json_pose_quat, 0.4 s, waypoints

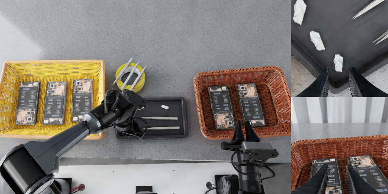R 182 -313 115, 99 -7 -10, -8 -100 -5, 22. L 199 59 34, -1 1 -100, -60 -80 0, 26. Camera -1 4 861, 35 -2 -94, -2 -100 1
{"right": {"position": [0.182, -0.313, 0.115], "rotation": [0.009, 0.741, -0.045, 0.670], "gripper": 0.022}, "left": {"position": [0.199, 0.059, 0.034], "rotation": [0.002, -0.949, 0.314, 0.005], "gripper": 0.026}}

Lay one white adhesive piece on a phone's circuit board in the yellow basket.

{"right": {"gripper": 0.021}, "left": {"position": [0.201, 0.061, 0.012], "rotation": [0.005, -0.949, 0.315, 0.006], "gripper": 0.025}}
